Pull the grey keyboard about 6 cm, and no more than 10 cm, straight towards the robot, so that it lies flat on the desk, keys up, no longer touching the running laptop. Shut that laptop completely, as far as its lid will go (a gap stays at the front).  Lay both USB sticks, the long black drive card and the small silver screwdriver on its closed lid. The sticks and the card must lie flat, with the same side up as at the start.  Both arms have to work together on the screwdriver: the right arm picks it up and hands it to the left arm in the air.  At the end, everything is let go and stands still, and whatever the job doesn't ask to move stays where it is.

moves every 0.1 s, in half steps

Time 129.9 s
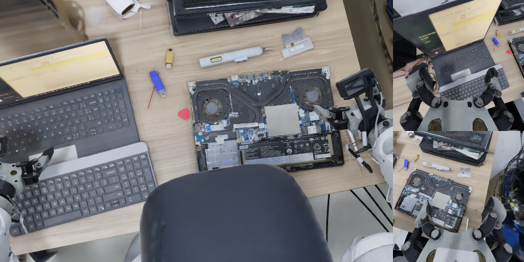C580 R573761316464560571589501545121e607732195 L407750289508557582599502489120e434739170

L511516494487516506500
L520530489476532513500
L524538487469542520494
L525544483465546521494
L527544484463548521493e370444529
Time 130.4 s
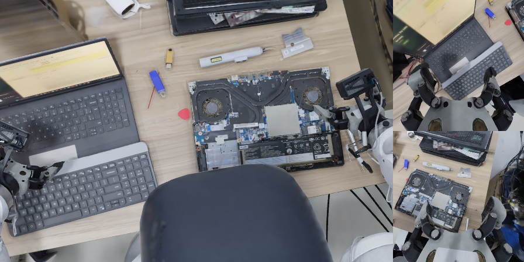C580 R573761316464560571589501545121e607732195 L413759285522576561590508458115e416734174

L524542485462548523500e363428540
L523544481460550522495
L523542483462550523500
L520540485462550523495e410428590
L522540485463550521500e427434600
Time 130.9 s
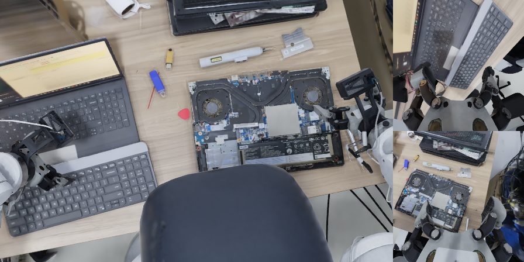C580 R573761316464560571589501545121e607732195 L420770280524595520562501422108e390718191

L516542484462548525494
L522542487464548523500
L522548489467548521495
L514560486467546521500e491442628
L507564493478530515500e505470590
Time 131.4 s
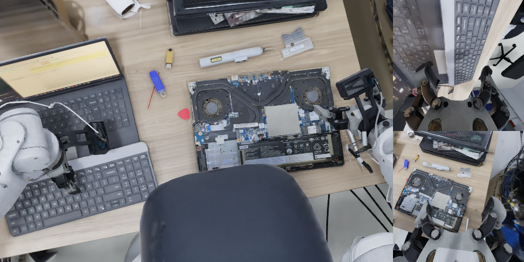C580 R573761316464560571589501545121e607732195 L426783276509598485530483406101e383707216

L502566498488516510500e512496554
L498542500495506505500
L500514498
hold
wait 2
L500522502
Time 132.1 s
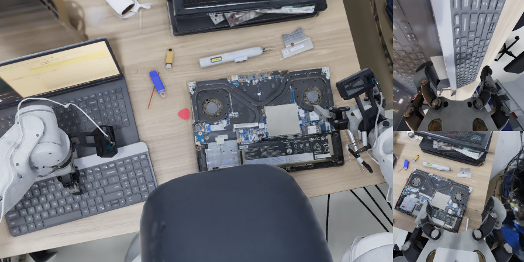C580 R573761316464560571589501545121e607732195 L426790276505598482526481405101e385707222

L500546502
L501554494
L501548494e506500517
L501528490e498486516
L497510490
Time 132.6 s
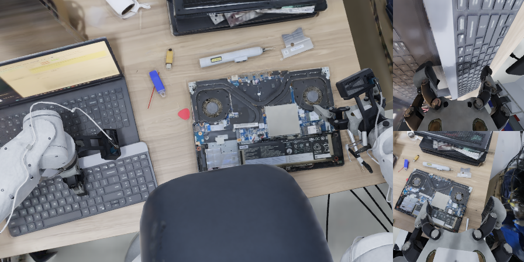C580 R573761316464560571589501545121e607732195 L426800275505598481526480405101e386708224

L498502484
L504500474
L506500462e485478490
L506500458e484476487
L502498456
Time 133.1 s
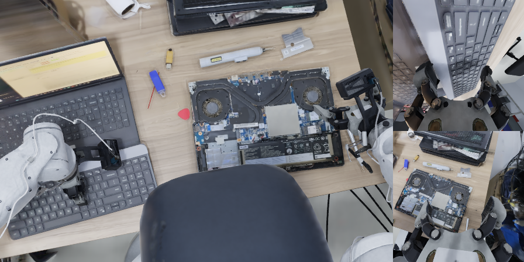C580 R573761316464560571589501545121e607732195 L427799269505598482526481405101e383704221

L505498450
L508500447
L508500447
L508502445
L508502443
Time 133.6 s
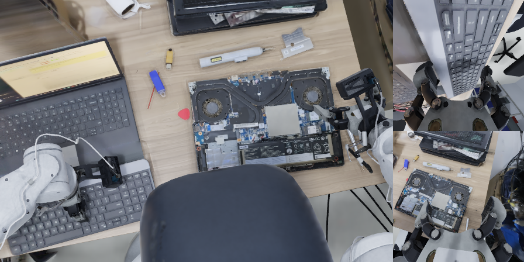C580 R573761316464560571589501545121e607732195 L428799259504598483526482405102e381701215

L507504451
L507502463
L504502484
L501502504
L499502506
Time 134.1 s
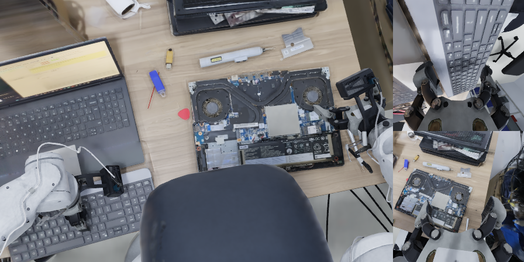C580 R573761316464560571589501545121e607732195 L428799255505598481526481405102e380700213

L499502504
hold
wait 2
L499470510
L495440519
L490418551508484499487
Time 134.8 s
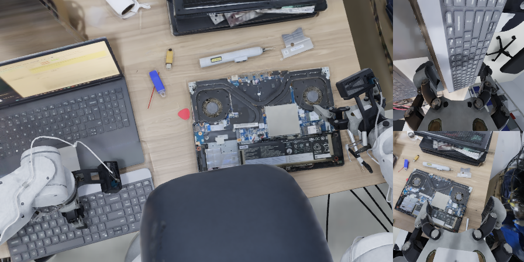C580 R573761316464560571589501545121e607732195 L428792257506598481528480406099e379698213

L488412571512466500487
L486416583516452500477
L488426585520446499484
L486430583520442499475
L486432581520442499483
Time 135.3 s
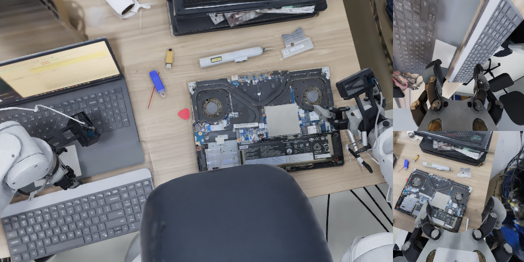C580 R573761316464560571589501545121e607732195 L425773277512599499567491426065e378692213

L486432579520442499476
L489434577518442499484
L489432577518444499476
L490432579518444499484
L488432583518442499475
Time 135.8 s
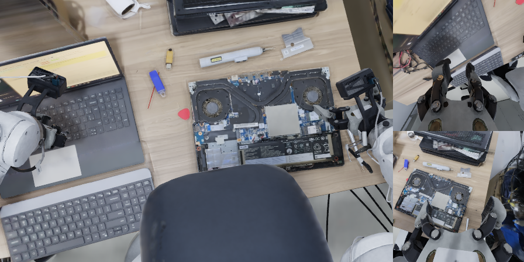C580 R573761316464560571589501545121e607732195 L422758294508598518594499465033e378690215

L489430585519442497483
L485430599518450499481e512492554
L481430613516456498490e520488572
L474440622510468499488
L472452625506480499494
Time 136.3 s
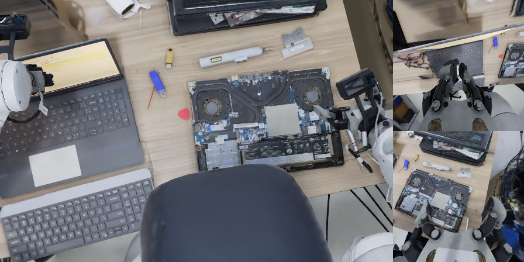C580 R573761316464560571589501545121e607732195 L417741323498594533600499507000e383689232

L469468627504490501500
L469476629
L476528594
L483574560e535512539
L491590519e516518514
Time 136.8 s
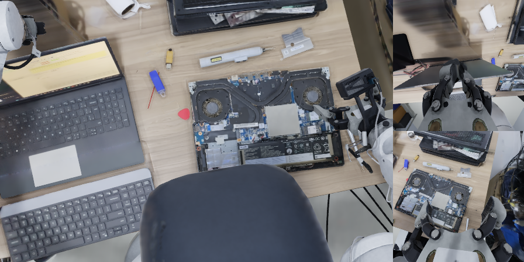C580 R573761316464560571589501545121e607732195 L412746346497594535599499510000e393690248

L496574499
L501538496
L501518496
hold
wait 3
L508498475
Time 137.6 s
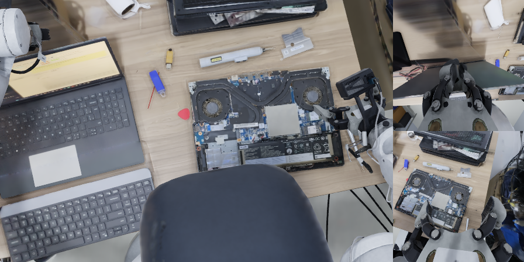C580 R573761316464560571589501545121e607732195 L411753346497594534599500510000e393692247

L513496451
L516494436
L517494428
L523498410
L527502397
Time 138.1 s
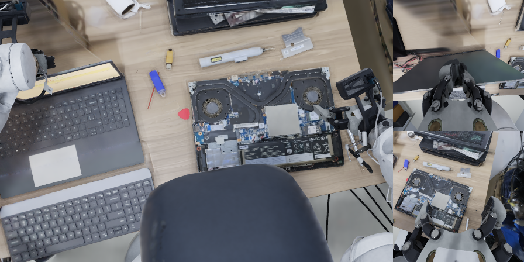C580 R573761316464560571589501545121e607732195 L416752329496594535599500511000e385692235

L531516387
L529526385
L529544387
L528556391
L527572397
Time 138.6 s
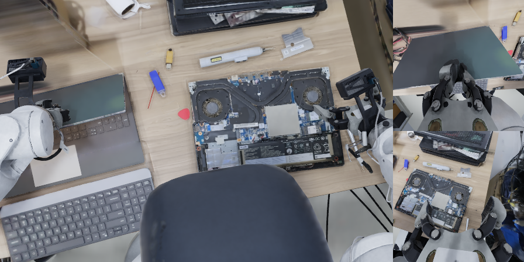C580 R573761316464560571589501545121e607732195 L422760304496593536599500511000e379691218

L525582401
L521592412
L520598422
L515594438
L511588451
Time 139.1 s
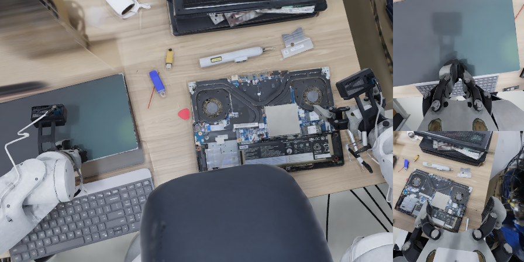C580 R573761316464560571589501545121e607732195 L427782287497594535599499510000e378696210

L505572468e510538485
L502560476e510536487
L502546486
L501538492
L501526496
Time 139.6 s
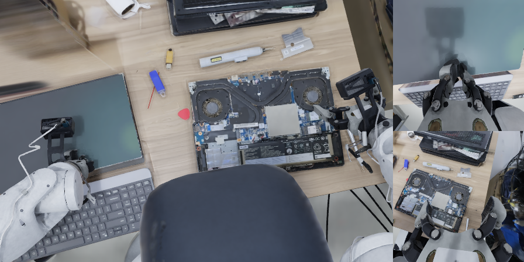C580 R573761316464560571589501545121e607732195 L427794283497594534599500510000e380702208

L501520496
L500510498
L498506498
hold
hold
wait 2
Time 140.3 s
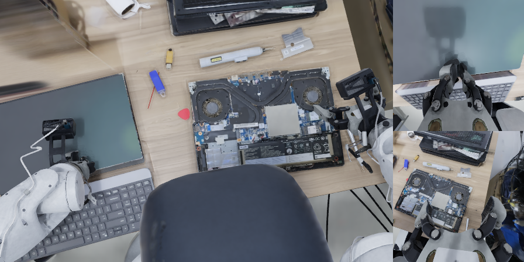C580 R573761316464560571589501545121e608732195 L427796283497594534599500510000e381703209

R518520476485504494483 L504470503500500500514
R538538451471506488483 L509438507500498500505
R555556427456508481461 L543442555500492500507
R567568413447512476470 L571468591500486498500
R570570407445512476460 L595484613503484496513e585620583
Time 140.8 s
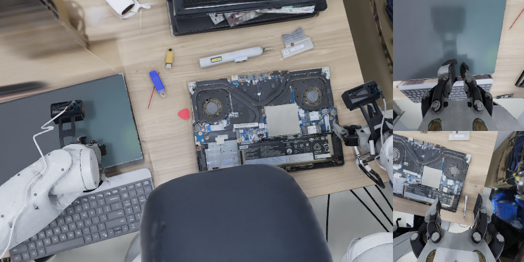C580 R585774300479585548593502537075e612727195 L436787294494594533599500517009e387709219

R570570407445512476469 L593490611500482498510e622644564
R565580419451510479461e557450525 L602500606497476493515e643630570
R551590431458508482474e558448533 L606502606497474493510e649590585
R531586452473502488485 L600498606497476495515
R511574477488500496500 L596494605497480495510
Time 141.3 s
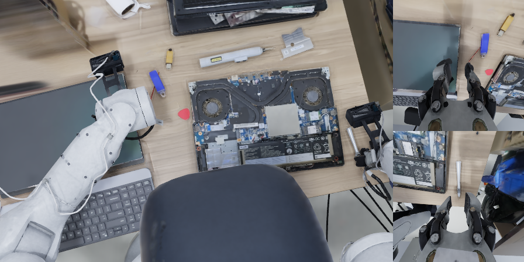C580 R597793285495598518595499530030e622719200 L459787320489595530594500534031e419732237

R501542492e516486514 L586510600499482496513
R500514498e520478515 L578526590498482498508
L545548551498488500506
R503502496 L519556521
L500542500e536514487
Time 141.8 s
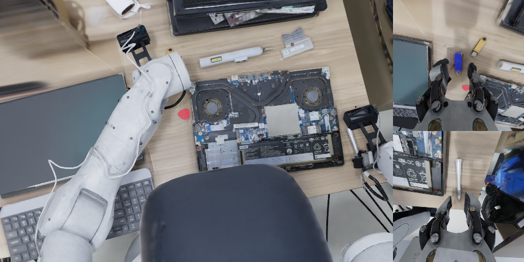C580 R598796284495598517595500530030e624717202 L472796335487595529591500542041e441732248

Re507490505 L501516496e522510491
Re507490505 L504500499
hold
hold
hold
R500512500 L502510498
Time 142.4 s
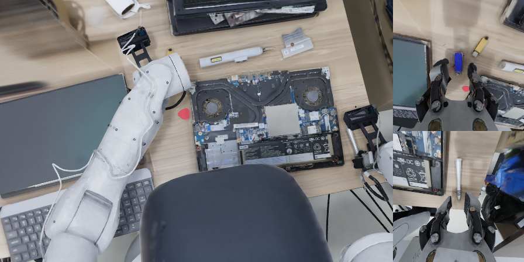C580 R598797284495598517595500530030e625716202 L472797335487595529591499542041e444733247

R498526498 L502522498
R499530496 L501528496
R498526498 L500524498
R498520500 L500518500e525508492
R498514502e505498509 L502514500e528508490
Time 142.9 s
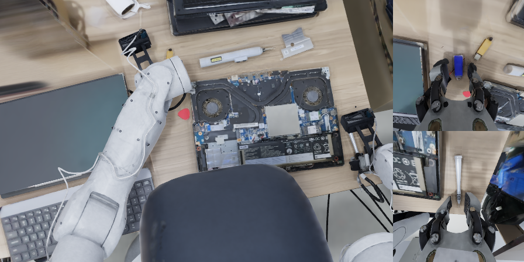C580 R598803283495598517596500530030e625717203 L472802335487595529591500542041e447734246

R498508502e507496509 L505512495
R500504502 L500506498
R498504500500500500471 L498502500500500500466
R498502500500500500471 L500500500500500500466
R500500500500500500483 L500500502500500500478
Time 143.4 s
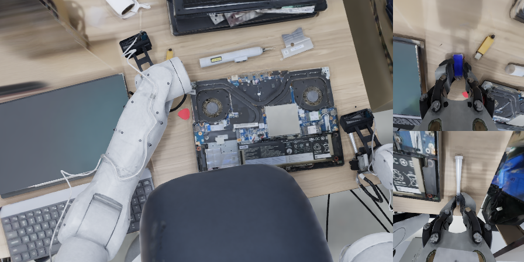C580 R598804283495598517596500529008e625716204 L472803334488595528591499542019e449735245

R500498502500500500493 L500500502500500500490
R500500502500500500493 L500500502500500500490
R500500502500500500493 L498500500500500500490
R500482500 L498482500
R500464500 L500464500
R500436502 L499436506e496500501
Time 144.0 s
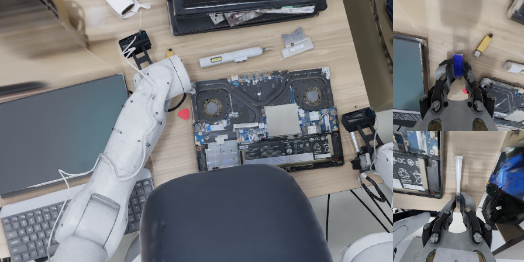C580 R598799283495599516596500529008e626715203 L472799334487595527591500543019e448734245

R500420502 L499418506e495498503
R501448504 L505444505
R502482502e508484499 L501478504
Re508488501
hold
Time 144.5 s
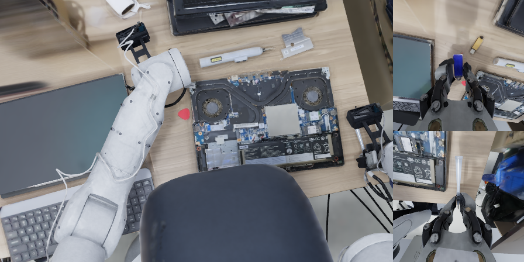C580 R598791283495599517596500529008e627712203 L472790334488595528591499542019e447734245

hold
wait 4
R460494508499500510493 L487498494500502500490
R418490518497498520493 L471498488500504500490
R383484529498496530493 L456498481498508500490
R366482533497496536493e508516568 L451498477498510500490e474520468
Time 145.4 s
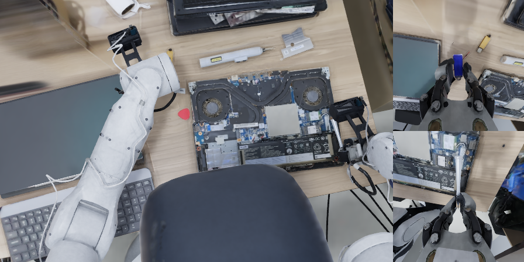C580 R580788287479597514594516530008e627716209 L466790332488595528592500538019e441736243

R361480536496498538493e505520576 L439496473498510500490e444512470
R366480535497496536493 L436496466496508497490
R363480537496496538493 L421492470500510502490
R361480538496498538493 L425488475502514502490e432498466
R359480538496498538493 L433494472498512500490
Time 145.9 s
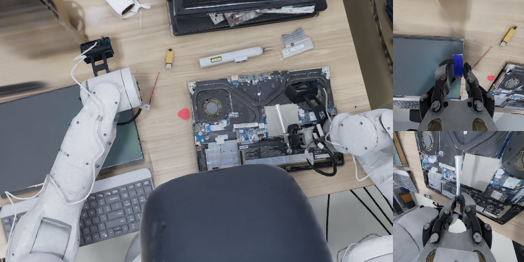C580 R546784295448585510583547530008e622727225 L450789324492596527596500529019e424736236

R355478535496498540493 L433496472498510500490
R355478535496498542493 L447506478500508500490
R355476535494498540493 L460518482500506498490
R357478536494498540493e416554546 L481526489e475492488
R355476535496498540493 L492528497e480490499
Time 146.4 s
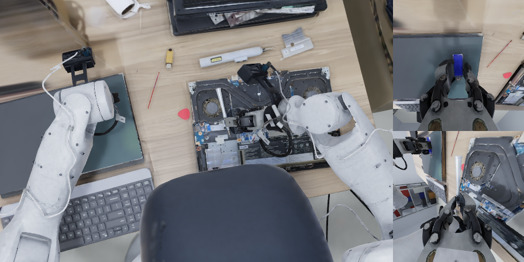C580 R511778303422562506561574528008e603742235 L440792319495596527597499524019e416735229

R360480532494498538493 L496522501
R358478532494498538493 L498516502
R379482527495498532493 L500512502
R400484522496498526493 L502512500e491492507
R446492512498498514493 L504510499500500500517e489492506
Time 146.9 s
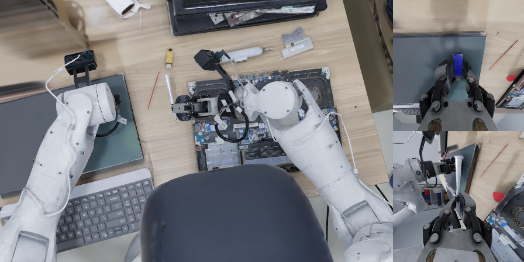C580 R483774310408539503539589526008e583749243 L440796319495596526597499524020e414735230

R479496503 L496502501500500502517
L499500504500500500514
hold
hold
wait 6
L502468500
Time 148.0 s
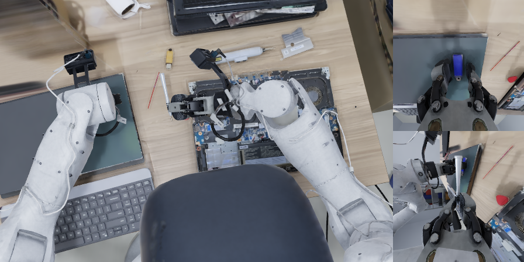C580 R481774310408538502537589526008e582749244 L440795319495596526597499524035e413734230

L504438501
L538414506511502481500
L570410504515506464500
L591414499519506452500e488506472
L601418499522506449500e497512467
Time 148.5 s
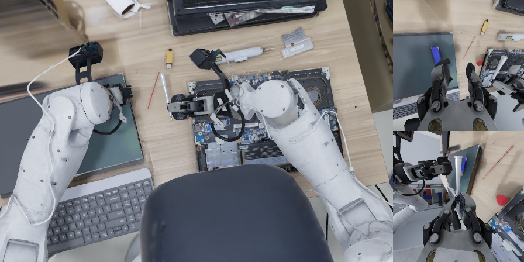C580 R481774310408538502537589526008e582749244 L456775320522591535594470519035e412734228

L596426496519506452500
L595432498519508454500
L574468507513504468500
L553504514507502481500
L527514510501500492500e510504503
